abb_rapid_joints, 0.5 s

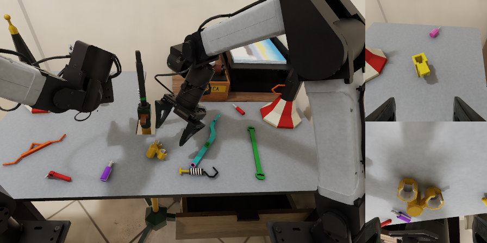R joints 38 120 88 -58 -31 77, 255 4 57, -31 42 -85, -64 -76 -14, 82. L joints -35 79 34 8 -47 -24, 346 217 138, 87 28 -41, 28 -96 -7, 52. Camera -166 -14 465, 75 -2 -66, -1 -100 3
T_ROB_R: MoveAbsJ [38.3,119.8,88.1,-57.5,-31.3,76.6], vmax, fine, tool0;
T_ROB_R: g_MoveTo 82.1;
T_ROB_L: MoveAbsJ [-35.1,78.5,34.1,7.8,-46.6,-23.9], vmax, fine, tool0;
T_ROB_L: g_MoveTo 52.0;

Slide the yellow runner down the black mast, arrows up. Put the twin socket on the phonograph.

T_ROB_R: MoveAbsJ [36.6,120.3,85.2,-56.2,-34.3,57.0], vmax, fine, tool0;
T_ROB_R: g_MoveTo 83.1;
T_ROB_L: MoveAbsJ [-29.2,105.3,40.3,36.8,-55.4,-18.4], vmax, fine, tool0;
T_ROB_L: g_MoveTo 52.8;
